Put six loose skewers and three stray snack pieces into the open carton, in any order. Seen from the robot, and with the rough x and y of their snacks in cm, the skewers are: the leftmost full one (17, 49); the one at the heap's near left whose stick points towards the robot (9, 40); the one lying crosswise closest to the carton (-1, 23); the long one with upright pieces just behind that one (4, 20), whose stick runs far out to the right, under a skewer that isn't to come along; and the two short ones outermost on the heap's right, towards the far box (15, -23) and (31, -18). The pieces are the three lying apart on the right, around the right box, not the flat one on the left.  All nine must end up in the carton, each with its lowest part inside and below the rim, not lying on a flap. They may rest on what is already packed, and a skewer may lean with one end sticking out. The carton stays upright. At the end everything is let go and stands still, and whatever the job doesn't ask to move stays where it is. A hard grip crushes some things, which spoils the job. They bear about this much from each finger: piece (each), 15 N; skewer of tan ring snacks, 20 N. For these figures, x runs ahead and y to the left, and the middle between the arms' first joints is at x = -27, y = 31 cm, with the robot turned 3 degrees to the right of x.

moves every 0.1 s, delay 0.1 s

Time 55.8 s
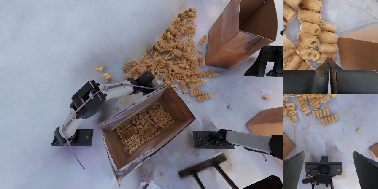C573 R611608307499589545600502499087 L515699305566575495529469410000

L511505504502501496500
L507503503502500496500
L499502500501500497500
L490505496
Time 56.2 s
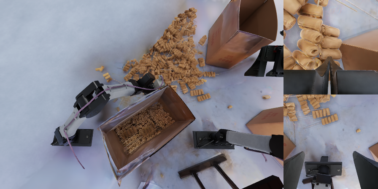C573 R611608307499589545600502499087 L517702306569572496527469409000

L481505490
L473505485
L467502482499500503500
L463502480498500504500
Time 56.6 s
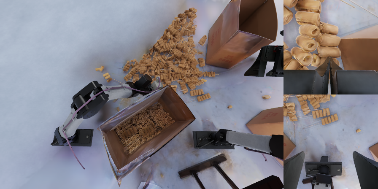C573 R611608307499589545600502499087 L514702304572570497526470408000

L462504481498499504500
L464504483498499504500
L469504486498499504500
L474504488498499504500
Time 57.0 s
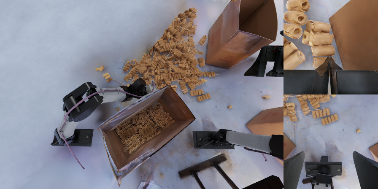C573 R611608307499589545600502499087 L506702298572570497525470408000

L478495492498499503500
L479486495498499503500
L479478502502504501540
L481471511508508496540
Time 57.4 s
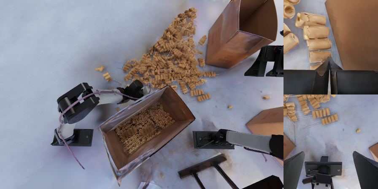C573 R611608307499589545600502499087 L500702294569572495526469409006

L483466518512511493540
L484463523514512491526
L488459519516514489519
L491458514516515488507
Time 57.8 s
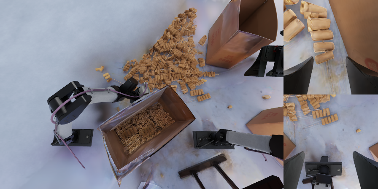C573 R611608307499589545600502499087 L493698296569572494517475405061

L496466510512512491500
L500473509508507493500
L501479508505504494500
L501480508504502495500
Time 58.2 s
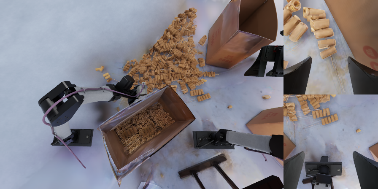C573 R611608307499589545600502499087 L491693297572569492505483402064

L501480508503501495500
L502480508503500496500
L502482507503500496500
L501489504
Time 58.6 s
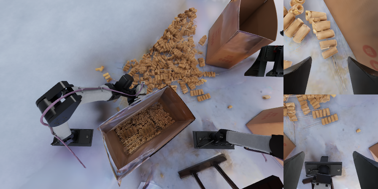C573 R611608307499589545600502499087 L491690298574567493504485401064

L500496502
hold
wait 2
L502505502498494500500
L504510504497488500500
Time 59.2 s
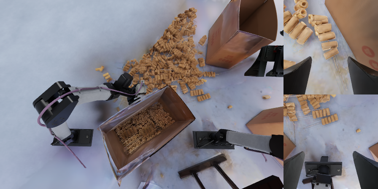C573 R611608307499589545600502499087 L491688299576565494503486401064

L506514504496483500500
L505519501494480502500
L505523496492479503500
L506525490492481504500
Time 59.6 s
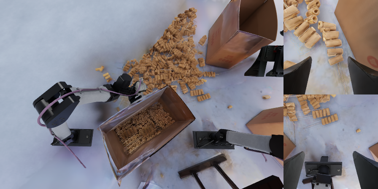C573 R611608307499589545600502499087 L494687302580560505516487402064

L504526489492484505500
L502528492493488506500
L501528496494491506500
L502527497495494506500
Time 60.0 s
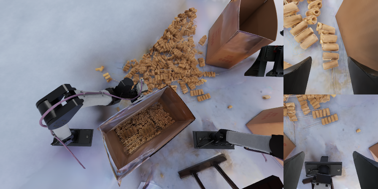C573 R611608307499589545600502499087 L496690301579561511527483405064

L505525498497496505500
L508520498498498504500
L508515500499498503500
L508510501
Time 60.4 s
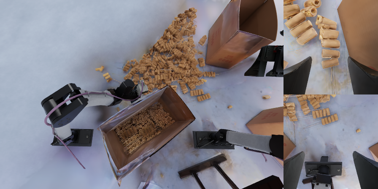C573 R611608307499589545600502499087 L495694300576564511530481406064

L507510501
L507510500
L507510500
L504509499
